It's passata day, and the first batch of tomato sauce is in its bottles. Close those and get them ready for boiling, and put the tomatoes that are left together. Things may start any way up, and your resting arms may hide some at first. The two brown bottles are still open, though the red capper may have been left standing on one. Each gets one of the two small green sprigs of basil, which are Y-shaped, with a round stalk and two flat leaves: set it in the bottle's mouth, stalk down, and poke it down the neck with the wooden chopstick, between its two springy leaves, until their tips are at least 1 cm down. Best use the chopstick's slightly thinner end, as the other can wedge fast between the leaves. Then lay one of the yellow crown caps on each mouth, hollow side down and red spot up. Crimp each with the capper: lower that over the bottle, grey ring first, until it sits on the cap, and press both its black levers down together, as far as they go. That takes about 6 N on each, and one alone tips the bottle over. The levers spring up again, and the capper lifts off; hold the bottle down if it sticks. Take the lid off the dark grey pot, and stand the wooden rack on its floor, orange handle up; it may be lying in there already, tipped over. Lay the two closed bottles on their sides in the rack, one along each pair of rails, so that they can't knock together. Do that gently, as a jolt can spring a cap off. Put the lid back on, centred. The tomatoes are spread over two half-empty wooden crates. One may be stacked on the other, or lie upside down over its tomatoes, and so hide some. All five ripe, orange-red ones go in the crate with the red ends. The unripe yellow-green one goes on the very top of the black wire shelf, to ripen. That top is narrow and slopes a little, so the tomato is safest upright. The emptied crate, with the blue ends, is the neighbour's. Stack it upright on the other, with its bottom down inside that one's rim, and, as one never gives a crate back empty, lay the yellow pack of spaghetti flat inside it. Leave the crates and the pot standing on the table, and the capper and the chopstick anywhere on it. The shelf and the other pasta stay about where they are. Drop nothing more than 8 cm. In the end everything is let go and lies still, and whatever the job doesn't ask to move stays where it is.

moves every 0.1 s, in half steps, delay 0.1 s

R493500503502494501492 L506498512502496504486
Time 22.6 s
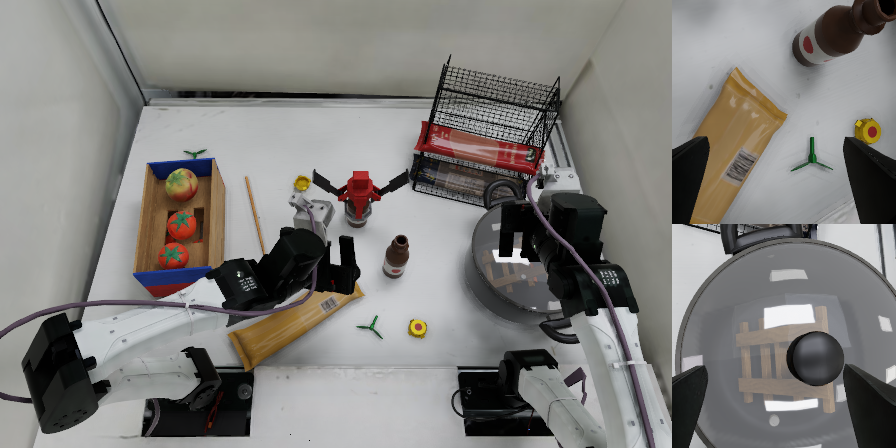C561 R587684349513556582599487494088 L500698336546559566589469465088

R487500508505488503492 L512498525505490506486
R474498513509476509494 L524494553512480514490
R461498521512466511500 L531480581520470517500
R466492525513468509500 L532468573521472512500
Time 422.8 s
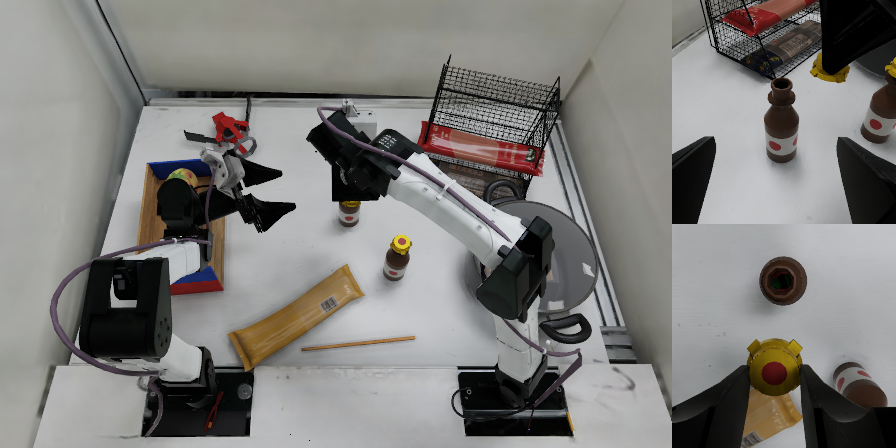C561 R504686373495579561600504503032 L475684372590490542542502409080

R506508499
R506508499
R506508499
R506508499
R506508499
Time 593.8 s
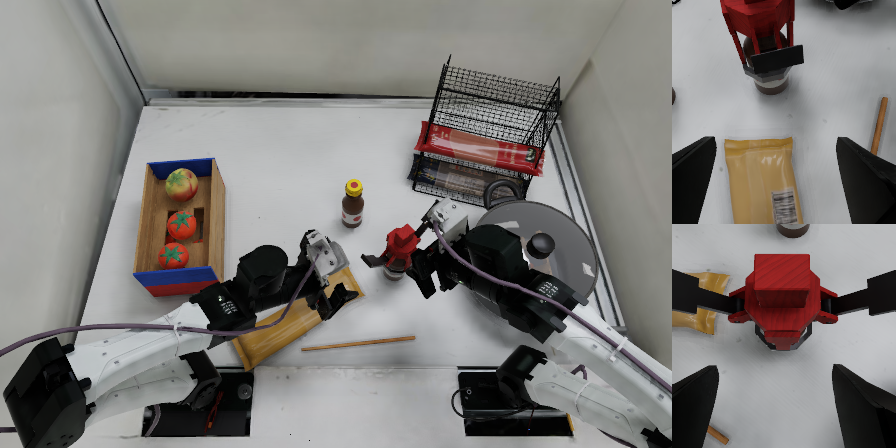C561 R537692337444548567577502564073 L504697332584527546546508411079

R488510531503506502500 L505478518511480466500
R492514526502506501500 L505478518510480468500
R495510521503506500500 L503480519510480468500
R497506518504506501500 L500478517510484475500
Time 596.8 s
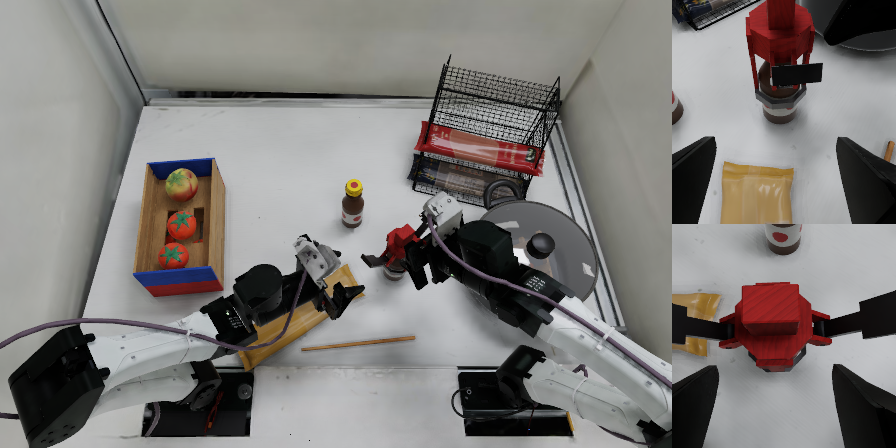C561 R535693342446546570579501561073 L506697334582511556556502417079

R496502509 L495490504505496493500
R489500519498498499500 L494490505505496493500
R481498528 L495490504505496493500
R475490532503496500500 L495490504505496493500
R473476532506494502500 L494490505505496493500
R475460532510494507500 L495490504505496493500
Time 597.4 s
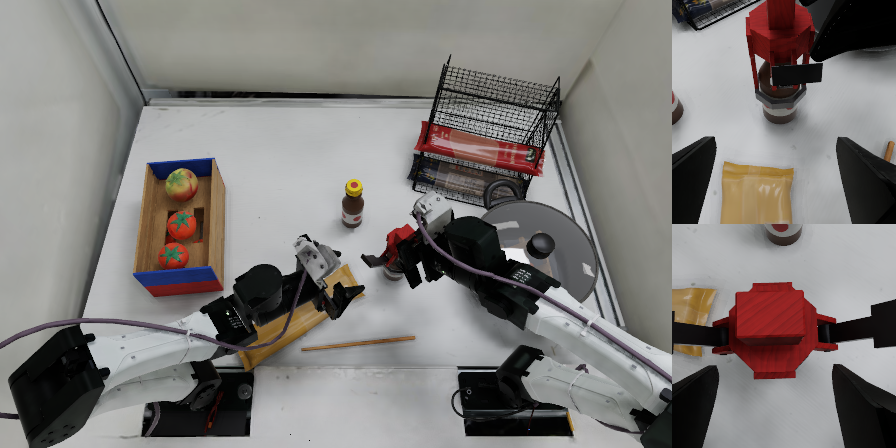C561 R534698344448552568579500561073 L506697334582511556556502417079

R479450527511494508500 L495490504505496493500
R482456526513496506500 L494490505505496493500
R483464525509496504500 L494490505505496493500
R483466525508496503500 L494490505505496493500
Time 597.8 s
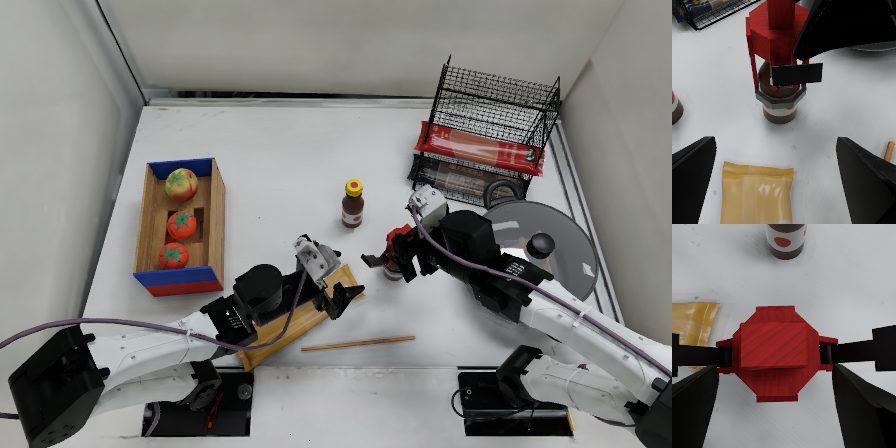C561 R531696346446550568579501561073 L506697334582511556556502417079

R484466523508494503500 L494490505505496493500
R485464521509496504500 L494490505505496493500
R486464520509496504500 L494490505505496493500
R490466518508496503500 L494490505505496493500
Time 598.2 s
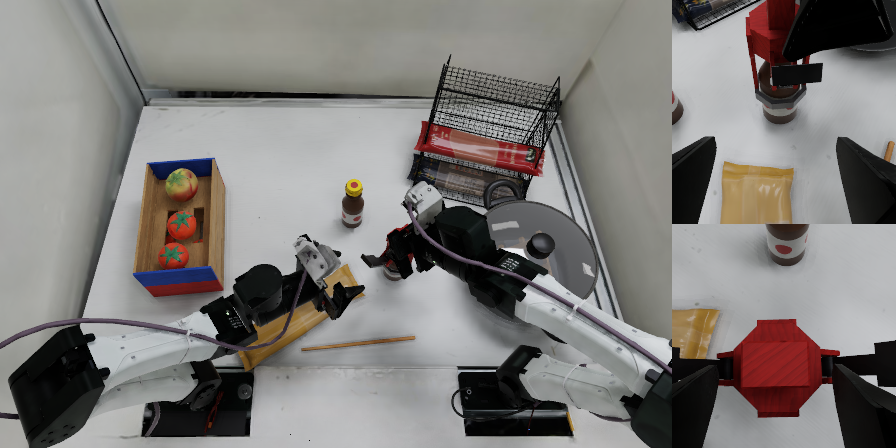C561 R530696348446550568579501562073 L506697334582511556556502417079

R491466516508496503500 L494490505505496493500
R492468514508496503500 L495492504505496493500
R494470513508496503500 L496492502503496495500
R494470513508496503500 L499492502
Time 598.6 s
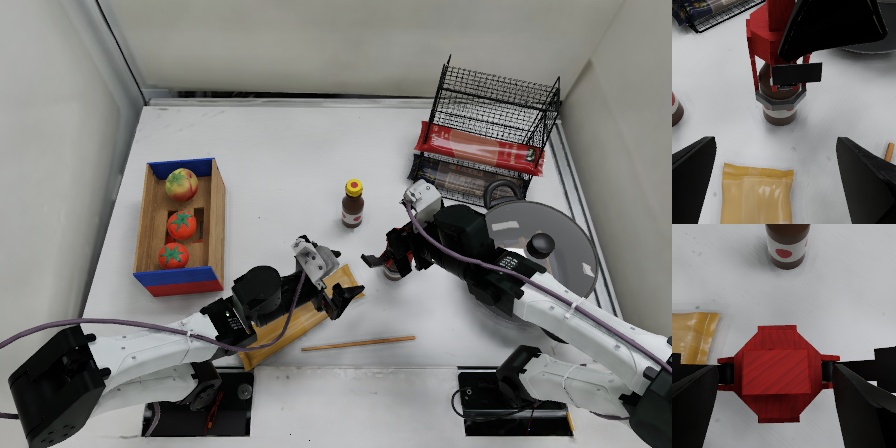C561 R529696349446549568579501562073 L506697334582509556557502418079

R494470513508496503500 L498492503
R494470513508496503500 L498494503
R495470511506496502500 L499494502
R495472511506496502500 L499496502
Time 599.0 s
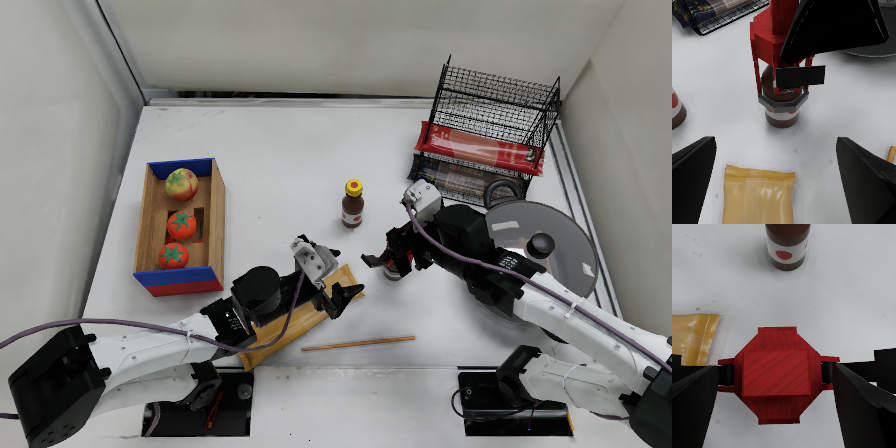C561 R529695349446549568579501562073 L506697334582508557557502418079

R495472511506496502500 L499496502
R495472511506496502500 L499496502
R495472511506496502500 L499496502
R495472511506496502500 L499496502
R495472511506496502500
R495472511506496502500
R497476508506496502500
R499488504
hold
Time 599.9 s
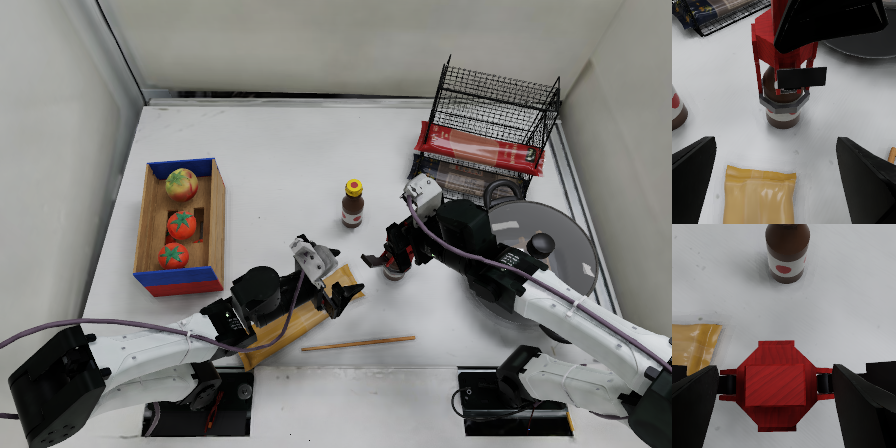C561 R528692350445547569578500563073 L506696334581508558558502418079

hold
hold
hold
hold
R501500498500500500460
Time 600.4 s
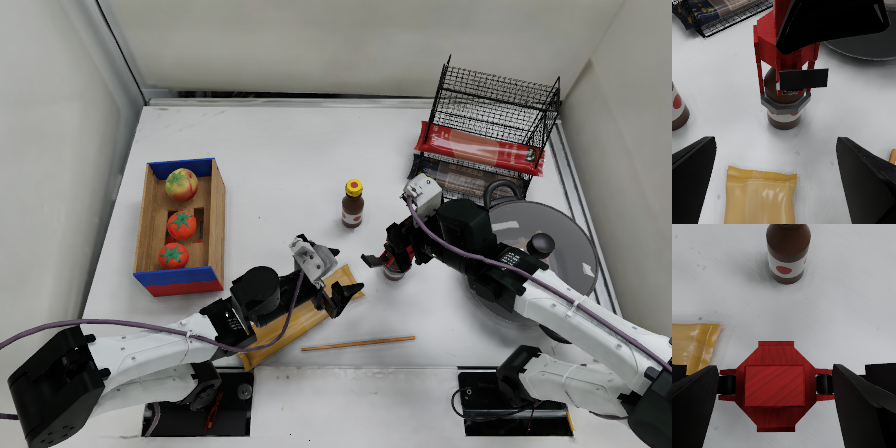C561 R528692350444546569577500563073 L505696335581508558558502419079

R501500498500500500460
R500500500500500500460
R500500500500500500465
R501500498500500500468
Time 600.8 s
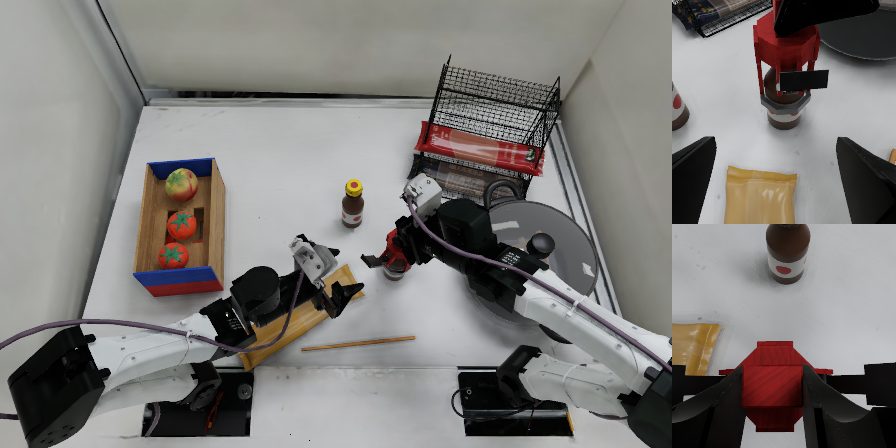C561 R528692350444546569577500563032 L505696335581508558558502419079

R501500498500500500469
R501500498500500500469
R500498500
hold
R500496500
R500496500
R500494500
R500492500
R500490500
R500490500
R500488500
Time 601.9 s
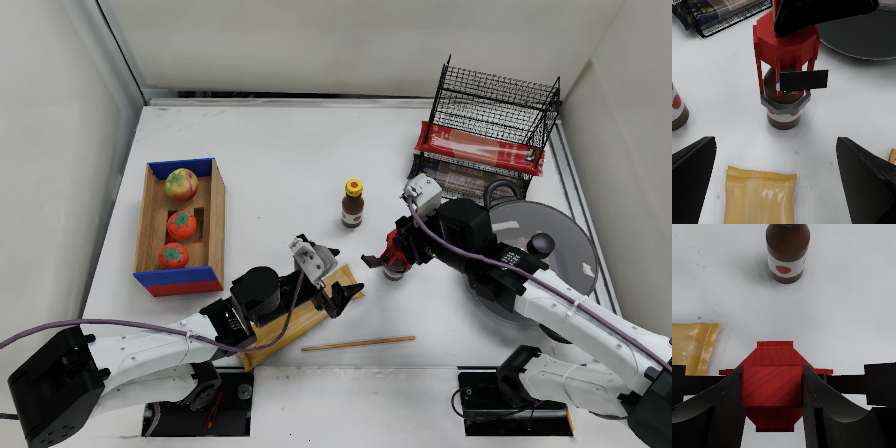C561 R529692350444547569577500563032 L506696334581508558558502419079

R499486502
R499486502
R497486500
R496484502
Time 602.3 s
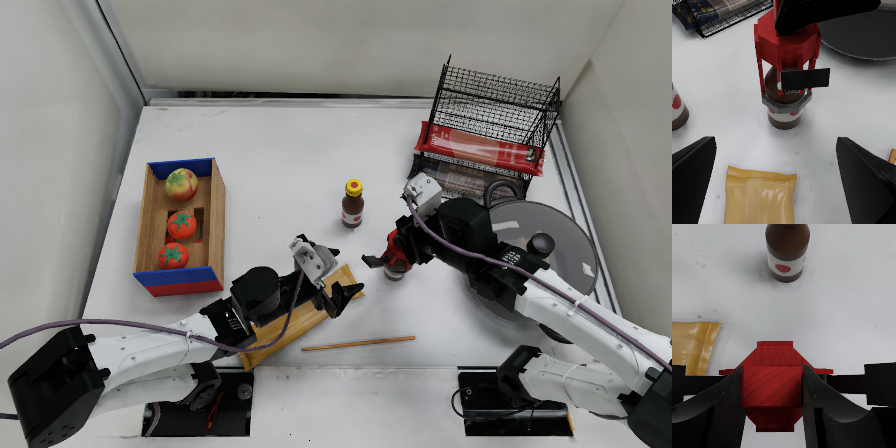C561 R529692350444547568577500563032 L506696334581508558558502419079

R496482502
R496480502
R496478502
R496474502
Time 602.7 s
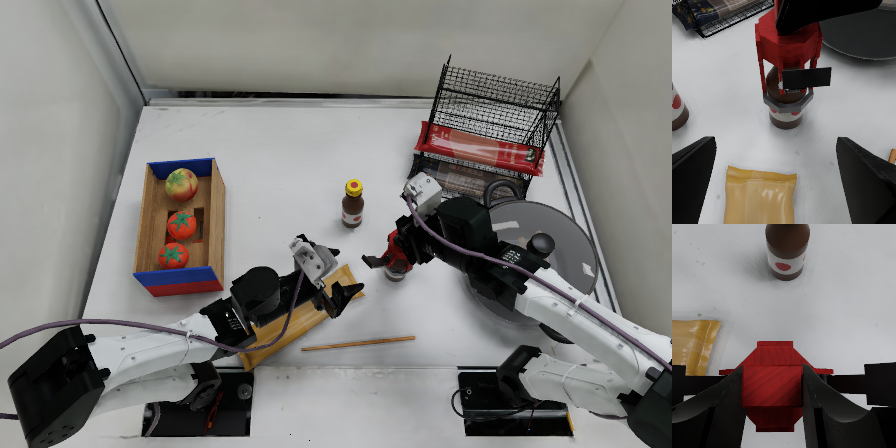C561 R529692350445548568577500563032 L506696334581508558558502419079

R495470504505500503490
R495468504505500503490
R494464505505500506490
R494462505505500506490
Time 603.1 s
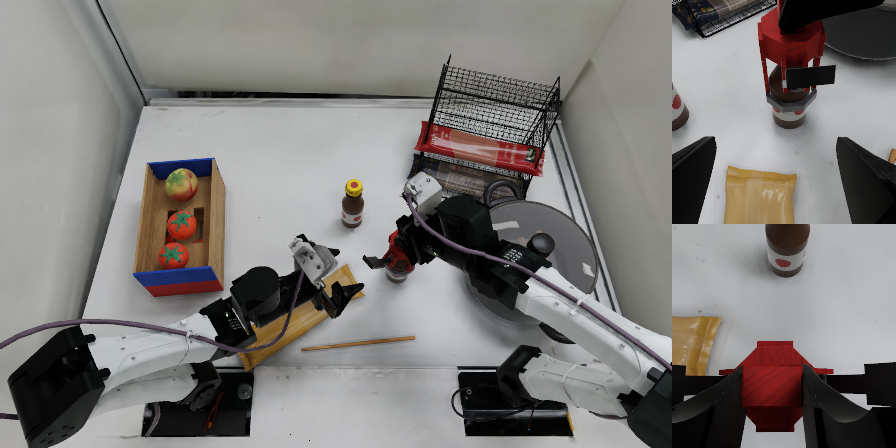C561 R529691349445550567577500563032 L506696334581508558558502419079

R493458507507500507490
R493456507507502507490
R491452509510502507490
R494454508508502506490
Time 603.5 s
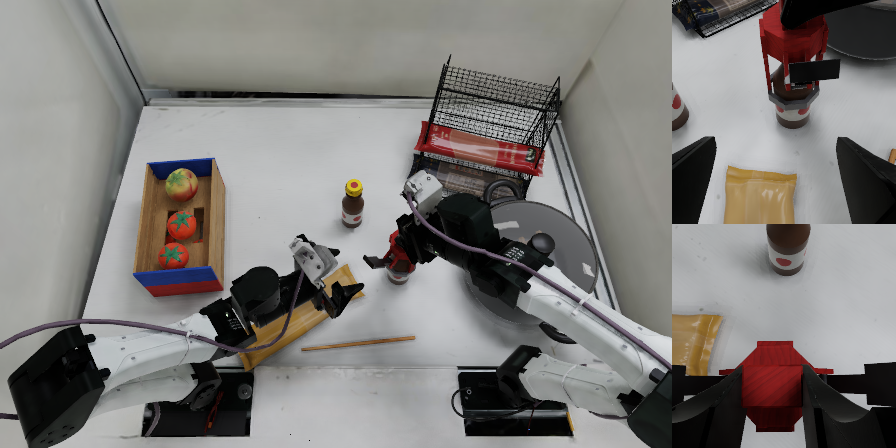C561 R529690349445550567577500563032 L506696334581508558558502419079

R495462504505500506490
R496464502504500505490
R496464502505500503490
R498464503505502503490
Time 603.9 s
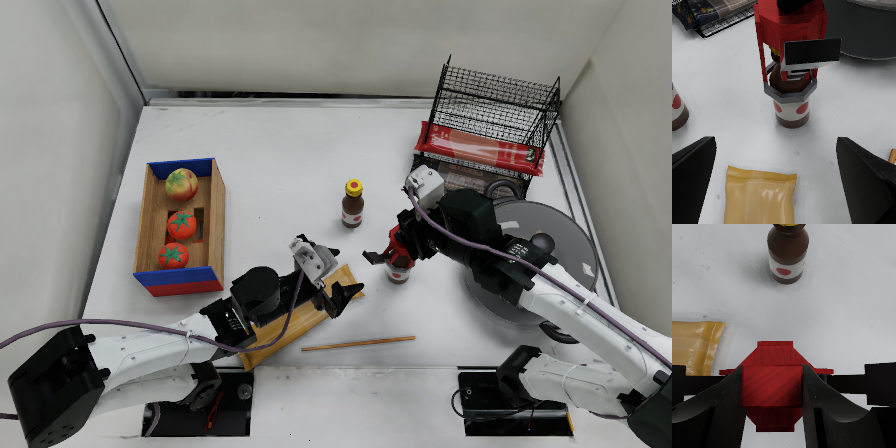C561 R529686350445549567577500563032 L506696334581508558558502419079

R498466503505502503490
R498470503
R496474502
R496478502
